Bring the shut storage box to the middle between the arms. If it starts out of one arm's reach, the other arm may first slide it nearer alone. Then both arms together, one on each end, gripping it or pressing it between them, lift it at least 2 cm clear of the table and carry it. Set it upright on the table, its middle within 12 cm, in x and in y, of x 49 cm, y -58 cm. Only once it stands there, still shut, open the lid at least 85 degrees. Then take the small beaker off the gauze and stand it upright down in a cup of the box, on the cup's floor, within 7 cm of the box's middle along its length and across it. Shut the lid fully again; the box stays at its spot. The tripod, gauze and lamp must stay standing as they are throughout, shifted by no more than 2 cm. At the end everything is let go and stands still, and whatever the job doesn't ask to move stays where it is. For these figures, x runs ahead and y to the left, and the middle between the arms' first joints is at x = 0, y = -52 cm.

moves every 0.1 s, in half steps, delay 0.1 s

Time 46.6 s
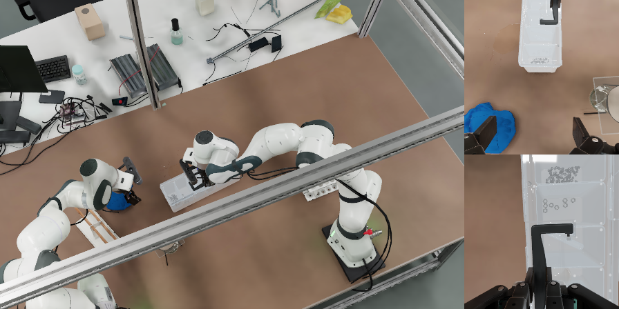C560 R463999538498600497452502588017e566942510 L394999511533593519549500413089e337931391

hold
hold
hold
R500500500500500500514
R500500500500500500510
R500498500500500500510
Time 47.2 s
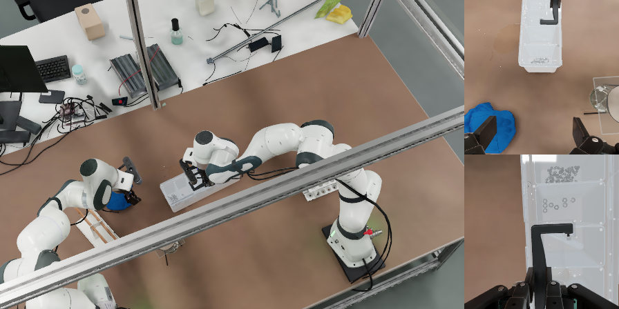C560 R464999538498600497452502588021e566942510 L394999511533593519549500413089e337931391

R499494504
R500472506499500504500
R503456503498498507500
R515436508496498509540
R527432513495500512540
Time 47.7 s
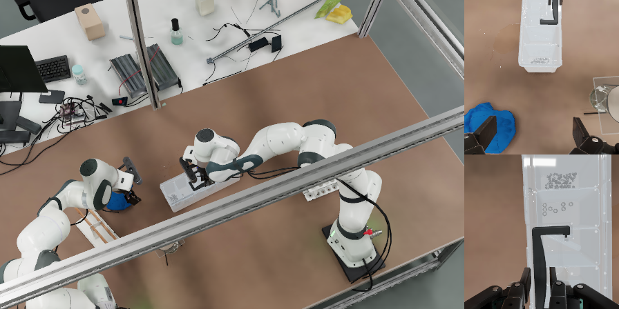C560 R463999538495600496452501588028e569939509 L394999511533593519549500413089e337931391

R552428529492500515540
R571426538492498517540
R576432540492498517540
R565438531494498514531
R545458520495498512522
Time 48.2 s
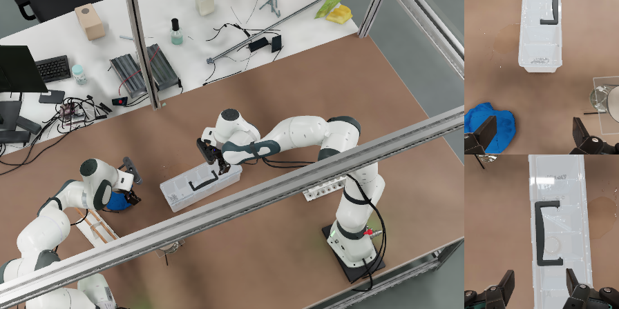C560 R477999546482598489452501588071e586929505 L394999511533593519549500413089e337931391

R534470517496500507513
R517486508
R507494504
R502496499
R502496501
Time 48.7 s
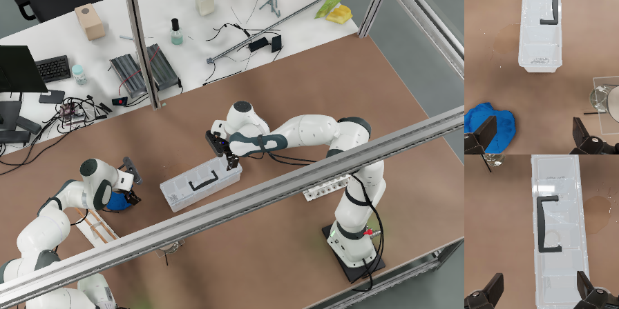C560 R482999549478597487452501588089e592926503 L394999511533593519549500413089e337931391

R502496501
R502496501
hold
hold
hold
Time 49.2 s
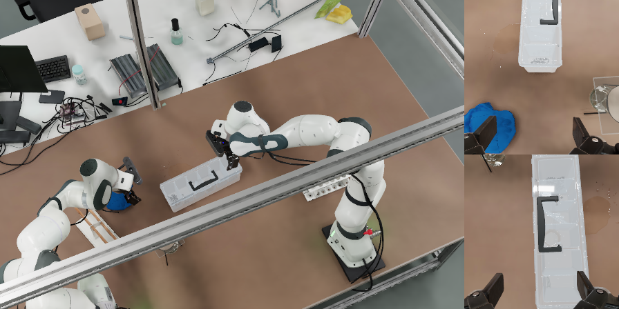C560 R483999549477597487452501588089e593926502 L394999511533593519549500413089e337931391

hold
hold
hold
hold
hold
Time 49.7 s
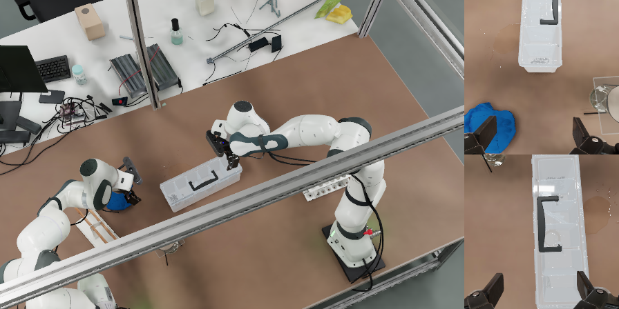C560 R483999549478597487452501588089e593926502 L394999511533593519549500413089e337931391

hold
hold
hold
hold
hold
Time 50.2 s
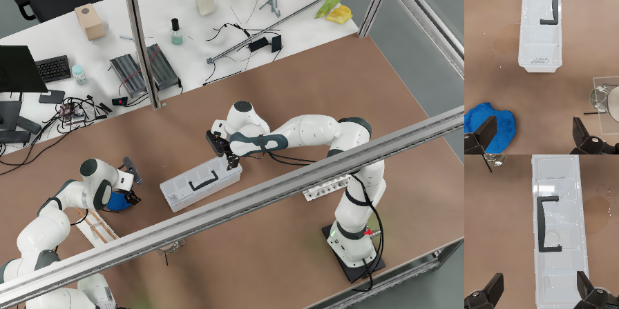C560 R483999549477597487452501588089e593926502 L394999511533593519549500413089e337931391

done
